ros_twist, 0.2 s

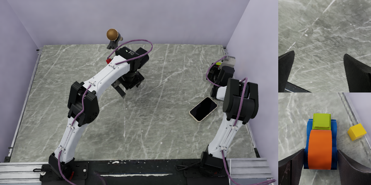R 492 -453 46, 89 -28 -35, -30 -95 0, 57. L 352 27 107, 18 18 -97, 68 -73 -1, 87. Camera -174 7 968, 51 -3 -86, -3 -100 2

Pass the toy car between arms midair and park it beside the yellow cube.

right_twist: {linear: {x: 0.001, y: -0.001, z: -0.008}, angular: {x: 0.00, y: 0.00, z: 0.00}}
right_gripper: {position: 0.017}
left_twist: {linear: {x: 0.000, y: 0.000, z: 0.000}, angular: {x: 0.00, y: 0.00, z: 0.00}}
left_gripper: {position: 0.087}
